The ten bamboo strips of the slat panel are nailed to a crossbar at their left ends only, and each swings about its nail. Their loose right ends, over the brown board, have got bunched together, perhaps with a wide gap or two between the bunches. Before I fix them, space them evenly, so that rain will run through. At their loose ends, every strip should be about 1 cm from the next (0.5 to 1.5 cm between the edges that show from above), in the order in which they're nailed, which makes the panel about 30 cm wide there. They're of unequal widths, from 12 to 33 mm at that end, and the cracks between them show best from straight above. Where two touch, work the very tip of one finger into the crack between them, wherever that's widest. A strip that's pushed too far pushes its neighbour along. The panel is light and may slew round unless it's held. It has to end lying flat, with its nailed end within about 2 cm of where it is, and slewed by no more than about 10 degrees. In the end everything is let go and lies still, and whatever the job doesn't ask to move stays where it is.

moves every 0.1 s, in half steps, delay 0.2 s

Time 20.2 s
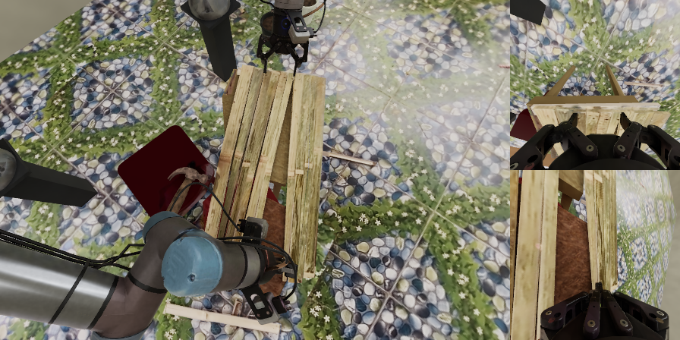C574 R515646227553584489583446484000 L514647368493588453599500484088

R501506502 L500506500
R500504500 L501504502
L499504503
L499504503
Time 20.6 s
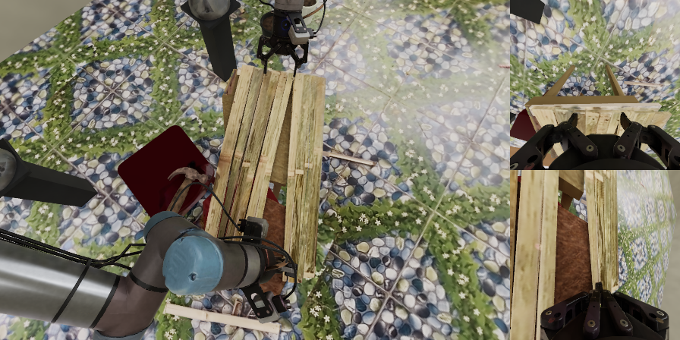C574 R515646228553584489583446484000 L514648368493588452599499484088

L499504503
L499504503
L499504503
L500504504
L500504504
L500504504
L499504503
L499504503
L499504503
R500502500 L499504503
R500504500 L500504504
R500504500 L500504504
R500504500 L500504504
R498504501 L500504504
R498504501 L499504503
R498504501 L499504503
R498504501 L499504503
R498504501 L500504504
R498504501 L500504504
R498504501 L500504504
R498504501 L500504504
R498504501 L500504504
R498504501 L499504503
R498504501 L499504503
R487504504 L500504504
R476504505 L500504504
R471504505 L500504504
R461504506 L500504504
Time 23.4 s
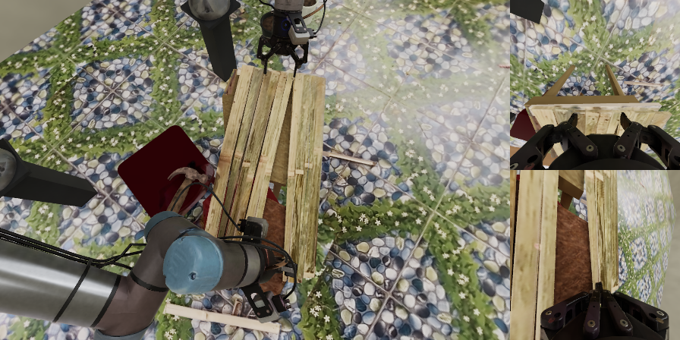C574 R515647228553584489582445484000 L514648368493588452599499484088

R460496504 L500504504
R464490504 L500504504
R462490505 L500504504
R460490504 L500504504
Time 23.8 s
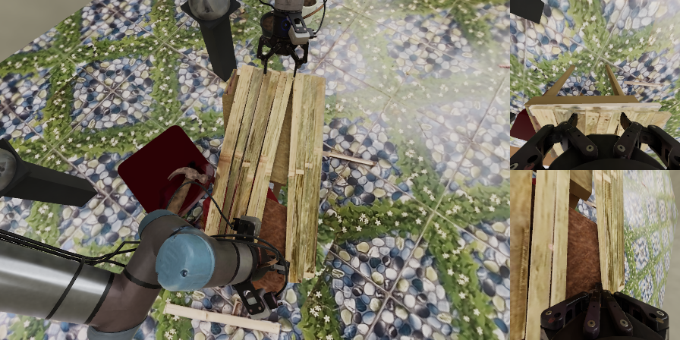C574 R511648228553584489583446484000 L514648368493588452599499484088

R464490504 L500504504
R462490503 L500504504
R460490504 L499504503
R464490504 L500504504
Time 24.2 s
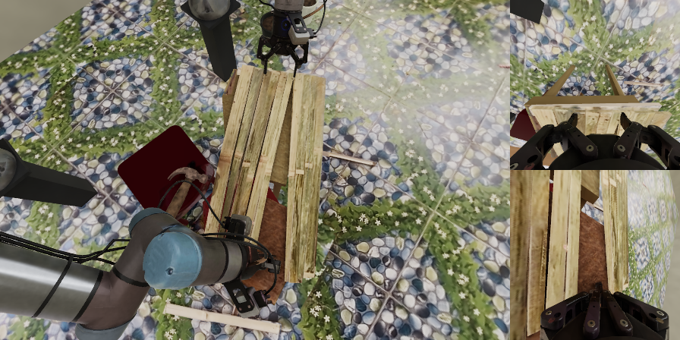C574 R506648229552585489583447483000 L514648368493588452599499484088

R473490504 L500504504
R483490502 L500504504
R491478500 L500504504
R496466500 L500504504
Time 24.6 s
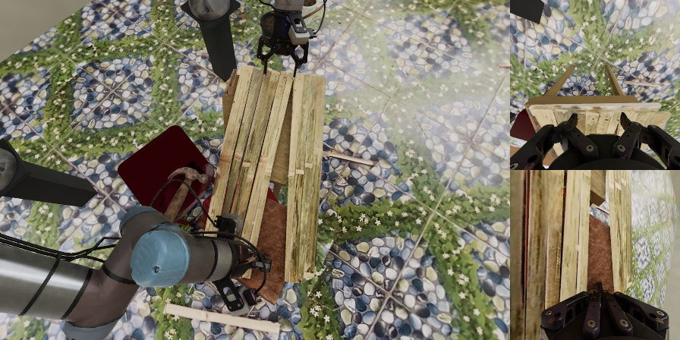C574 R501648230552585489583447483000 L514648368493588452599499484088

R499466498 L500504504
R513472498 L500504504
R525480497 L500504504
R538486495 L500504504
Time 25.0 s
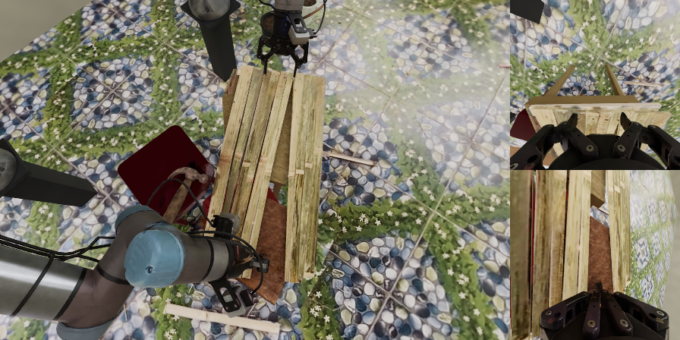C574 R500646230552584489583446484000 L514648368493588452599499484088

R546490493 L500504504
R548498494 L500504504
R550498493 L500504504
R547498495 L500504504
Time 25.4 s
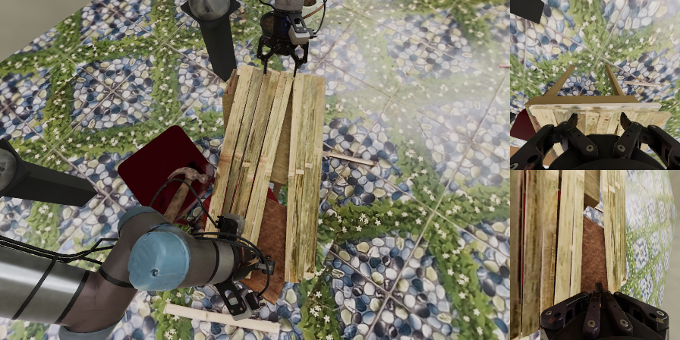C574 R504645229553584489583446484000 L514648368493588452599499484088

R547498495 L500504504
R547498495 L500504504
R549498496 L500504504
R551496495 L500504504
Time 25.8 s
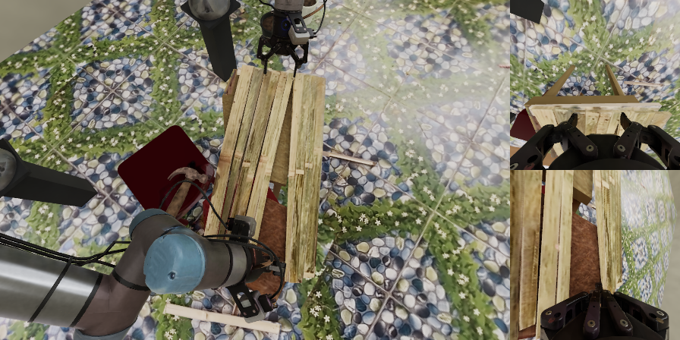C574 R509645228553584489583446484000 L514648368493588452599499484088

R551496495 L500504504
R551496495 L500504504
R547498495 L500504504
R536502496 L500504504
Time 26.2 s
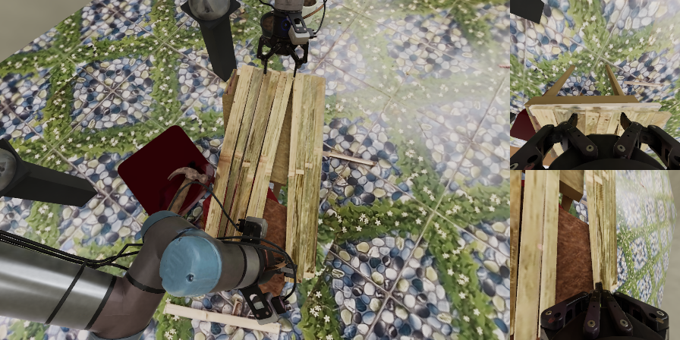C574 R515645228553584489583446484000 L514648368493588452599499484088

R523506498 L500504504
R515512499 L500504504
R509516500 L500504504
R505512502 L500504504
